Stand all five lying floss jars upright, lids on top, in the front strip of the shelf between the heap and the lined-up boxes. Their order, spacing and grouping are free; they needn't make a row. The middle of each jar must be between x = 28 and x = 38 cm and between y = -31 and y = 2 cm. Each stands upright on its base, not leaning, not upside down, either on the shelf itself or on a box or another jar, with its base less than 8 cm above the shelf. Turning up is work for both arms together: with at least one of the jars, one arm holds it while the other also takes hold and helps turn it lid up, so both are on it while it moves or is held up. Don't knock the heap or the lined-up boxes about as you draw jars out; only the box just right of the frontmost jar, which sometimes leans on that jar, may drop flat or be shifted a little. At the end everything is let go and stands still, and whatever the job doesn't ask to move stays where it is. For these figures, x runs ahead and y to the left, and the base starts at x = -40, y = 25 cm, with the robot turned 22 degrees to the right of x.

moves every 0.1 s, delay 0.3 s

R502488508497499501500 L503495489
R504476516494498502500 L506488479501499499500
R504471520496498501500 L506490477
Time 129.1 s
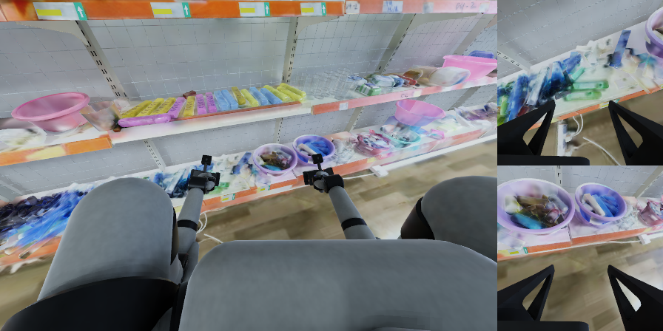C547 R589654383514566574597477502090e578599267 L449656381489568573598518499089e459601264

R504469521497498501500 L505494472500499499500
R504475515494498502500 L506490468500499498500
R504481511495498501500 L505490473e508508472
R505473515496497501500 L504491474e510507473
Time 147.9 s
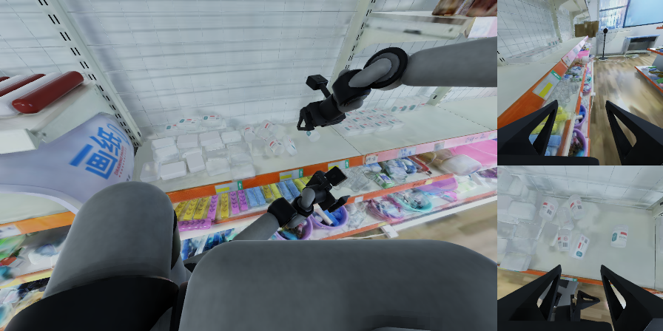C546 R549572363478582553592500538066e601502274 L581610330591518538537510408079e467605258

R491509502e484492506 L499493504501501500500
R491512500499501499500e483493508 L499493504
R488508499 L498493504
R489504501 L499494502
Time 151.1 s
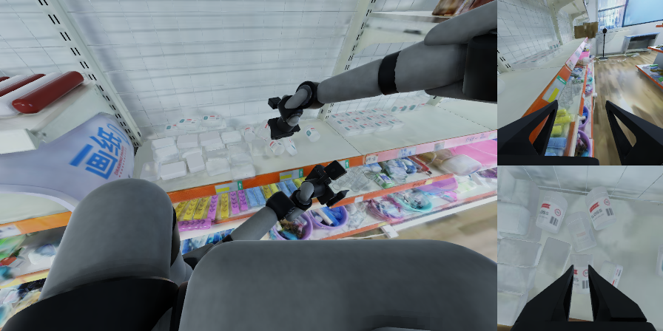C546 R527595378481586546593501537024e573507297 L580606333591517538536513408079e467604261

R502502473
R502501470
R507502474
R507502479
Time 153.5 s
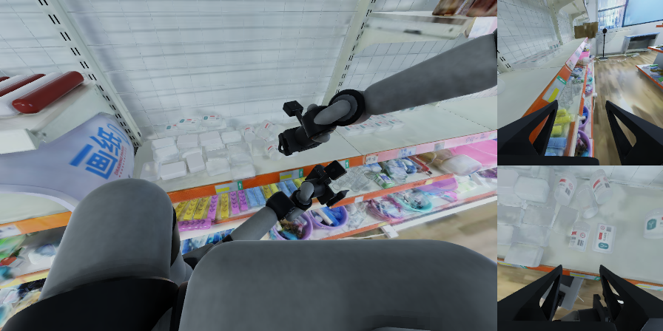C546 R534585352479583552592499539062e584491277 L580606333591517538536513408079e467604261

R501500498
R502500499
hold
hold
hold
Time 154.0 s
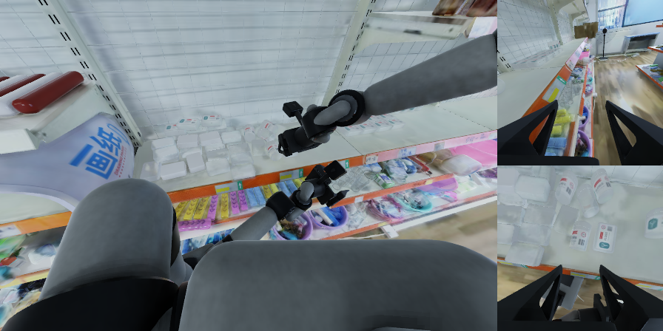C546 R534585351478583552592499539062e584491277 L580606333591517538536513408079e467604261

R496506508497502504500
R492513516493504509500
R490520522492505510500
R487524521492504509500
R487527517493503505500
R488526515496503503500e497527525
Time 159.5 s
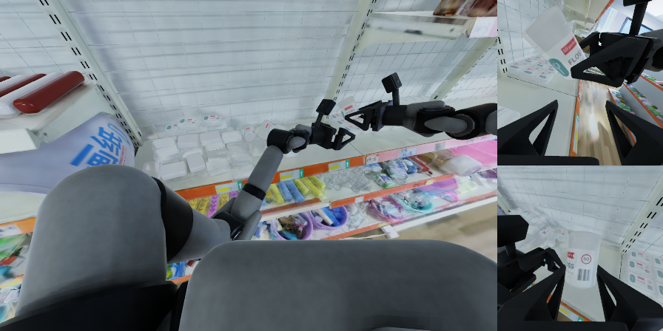C546 R589567374441537572577500563051e610506261 L585576363597510522524464410079e489593285

R520498496509499501490 L512465514489504496500
R517496497509499501490 L513467510490504497500
R511497499505500500490 L523477507495503498500
R506497501 L534488504498502498500
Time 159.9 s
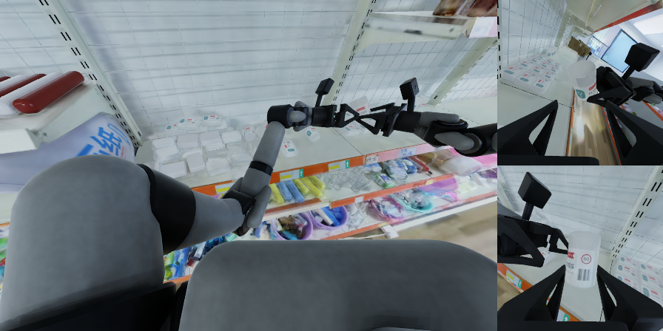C546 R597566372438524575575491565051e612510261 L586565371598507516517448416079e496583293

R502495502 L524497502e503483508
R502495502 L516499503500500500489e498486508
R502494502 L514500506501498501489
R502495502 L511506504499498502460
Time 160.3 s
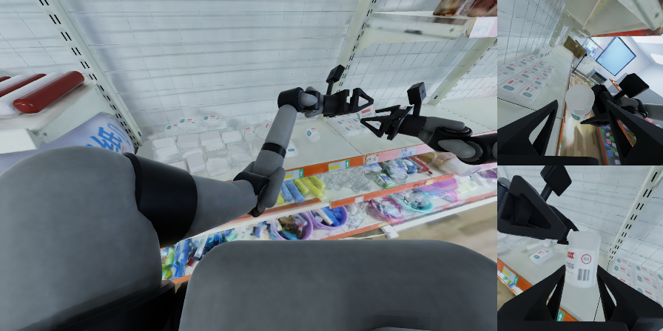C546 R600567371437521575575488566051e613512262 L596557374599504511512441420079e503573298

R502495502 L504502502500499501463
R502496501 L500500502500499501476
R502497501 L500498501500500500483
R502497501 L501498500501500500483
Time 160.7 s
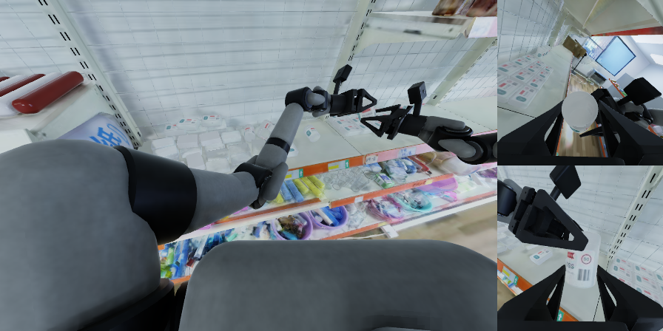C546 R599567371437520575574488566051e613512262 L600558375599505512513441421051e503569300

R502498501 L501499500501500500483
R501499502506500505490 L501499500506500505490
R500500502512500510490 L501500498512500510490
R498503502515501513490 L501501498516500513490
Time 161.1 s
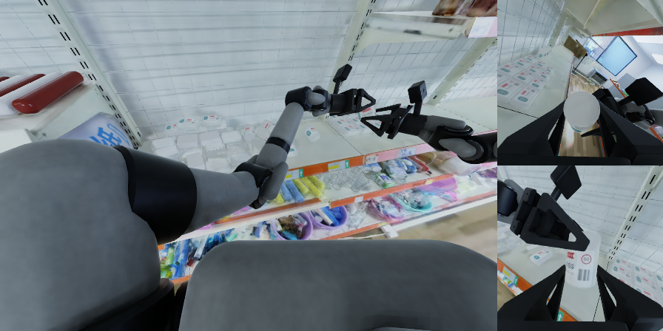C546 R599566372437520575574488566051e613513262 L600557376599505513513441420048e503568301

R495506503514500513490 L499504498515500514490e484488509
R496504504514500513490 L499503499515500514490e484486510
R496503504514500513490 L499502499516500514490
R496505502514500513490 L500504498516500514490
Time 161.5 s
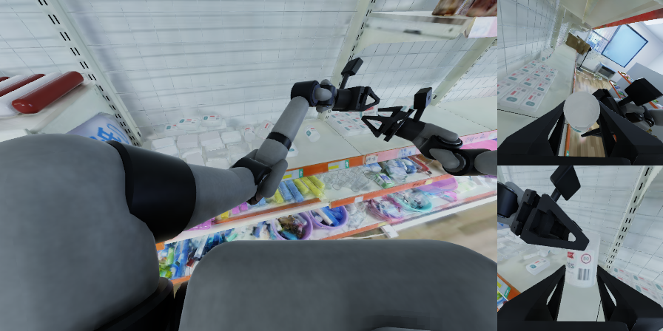C546 R600565372436499577576486563050e614519266 L601556375598515514519457412048e502566302

R496505502514500513490 L500505498515499514490
R496503503514500513490 L499504498515499513490
R496503503515500513490 L499504498515500513490
R497503502508500508515 L498504499509500509490
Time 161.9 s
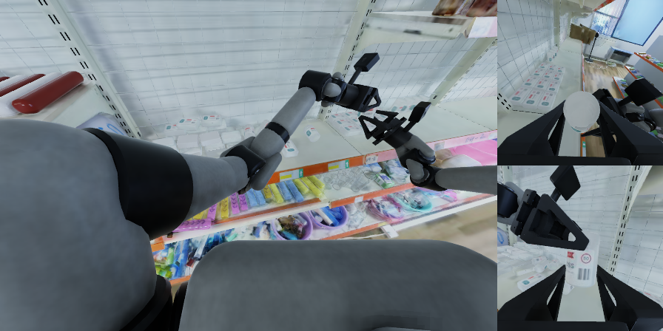C546 R599565374439471574579487560050e614532272 L602556374594528519525481405048e498561305

R497504500502500503515 L498505500503500504490
R498502499499500500513e502503497 L499502500
R498502499 L498501501
R498504498 L498502501
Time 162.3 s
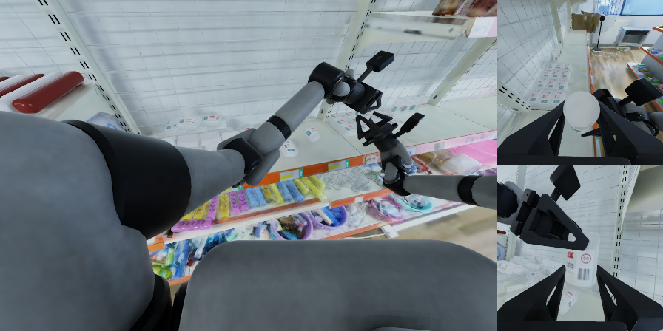C546 R598565375444452567580488559057e613544276 L602557374589538525527500404048e496557306

R496506498 L498501501
R496504499 L498501501
R505509489497499498505 L501506501500497500490
R514513479494499495505 L503511501500495500490
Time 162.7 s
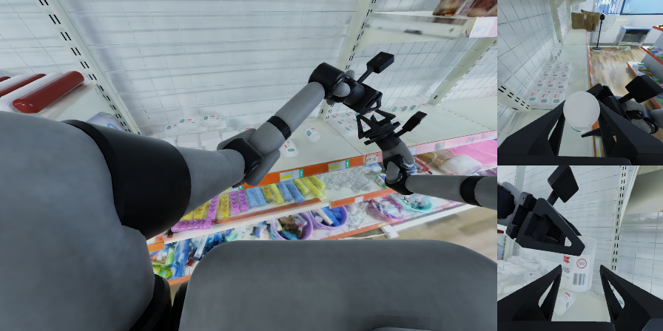C546 R599564375445452568581487557064e614544275 L602557374589538524526500404048e496558306

R521517473492500493500 L504514502500494500490
R518501472491502492500 L507519503500492500490
R510484471490502492500 L510523503500489499490
R509472477493504493500 L509526503500489499490
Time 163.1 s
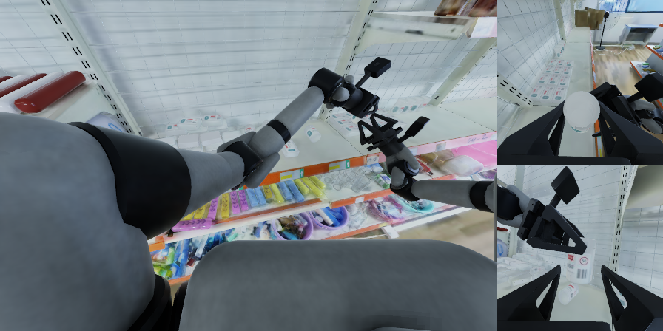C546 R602568370443457570580489558068e616541272 L602561374588539528530500405048e496560305

R509461484495505493500 L507530504500491500490e507508494
R502462486493505495500 L508532504500491500490e507505495
R498461486493504495500 L509534503499492500490
R494459498493506494500 L509533501499495499490
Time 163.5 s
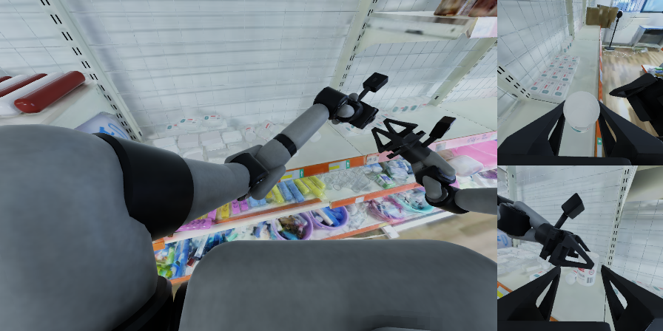C546 R605567360442471576581489558068e618529263 L604569375584539538541500409048e499564303

R489462508490507493500 L508531501
R487469510493505494500 L505523501
R486476516494504495500 L504518501
R485486523491505495500 L505513501
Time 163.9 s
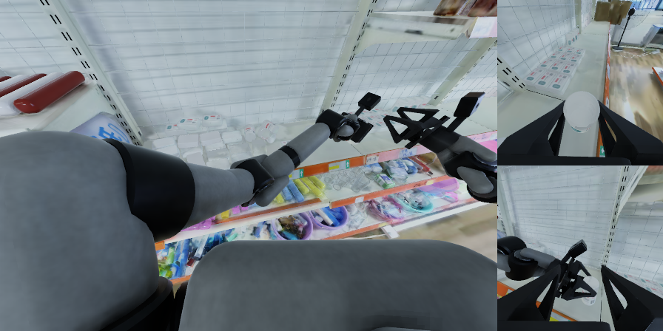C546 R604554356447489584585492553068e617512249 L608584376580539545549500413048e502567300

R478484527492503495500 L505513500
R475479530495502495500 L503512500
R476487531494503495500 L503508500e502493502
R477492531493503496500e503503519 L504505499e502492502
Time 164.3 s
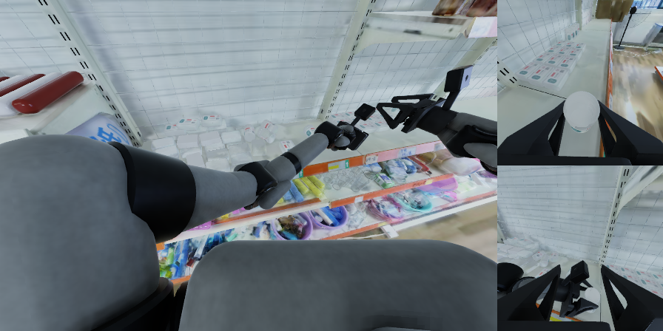C546 R600550362452503588588494548068e615507244 L609591377580539546550500414048e504567299

R477492532493502496500e503505522 L501505500500500501517
R479500530491503496500 L500503500500499501517
R482510529489504496500 L499503500500499501514
R480502532490505496500 L490495495500499501505
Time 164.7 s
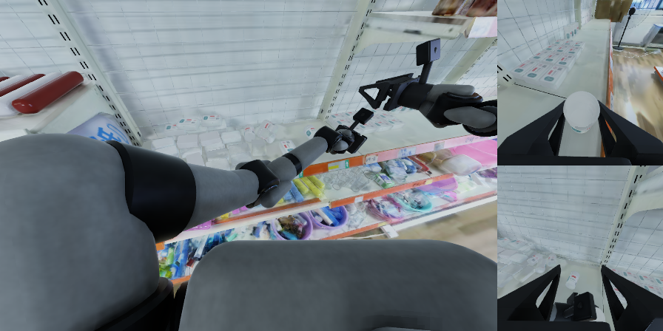C546 R589542376456514589589493545068e614506251 L610595377580538546550500413049e505566299

R479498532490505495500 L480489490
R482500524492504496500 L479489493
R486506518492504497500 L476499488500500500500
R489511515490505496500 L474499480501501500500
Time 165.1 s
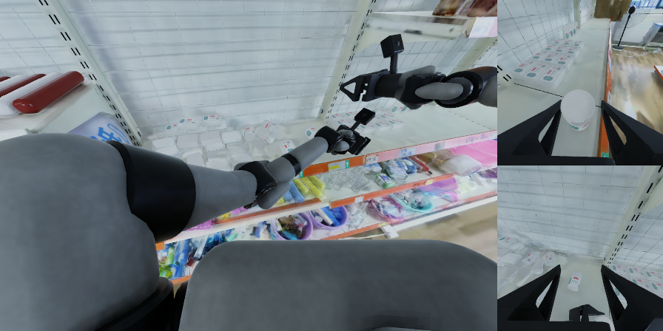C546 R582546385461530587591496542068e614508260 L610594375580538546549500413064e504567299

R493509514491505496500 L476496480
R491510508492504497500 L481500478503501499506
R495516504491505497500 L484504471505503497506
R498517502491506497500 L486506470505503497500
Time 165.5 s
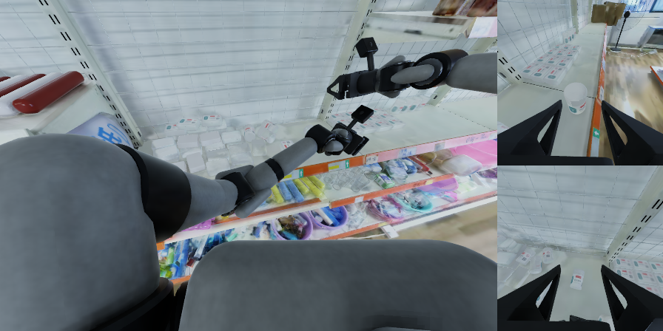C546 R576552393469547583593497536068e609509271 L601588368582535545548502412065e491575298

R499521498490506497500 L486508472505503497500
R500525493489505497500 L489506469506504496500
R502524492490505497500 L490506471506503496500
R504528490490506497500 L485509474506502497506
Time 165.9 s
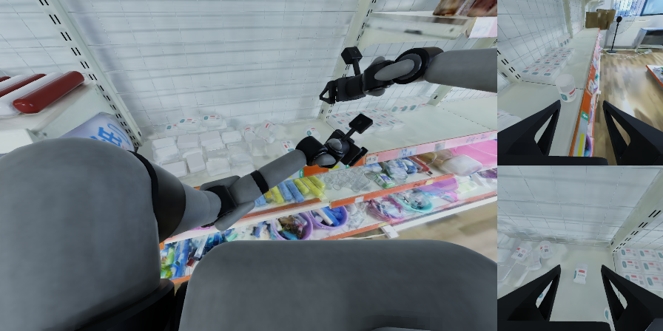C546 R573559393475557578595499532068e606510277 L596588357585531543544506410070e482581295

R505531489489506497500 L482508476506502497506
R504529490489505497500 L482509477505502497500e477512482
R503517495494503498500 L488507488503500499500e487510485
R503512496496503498500 L488507493
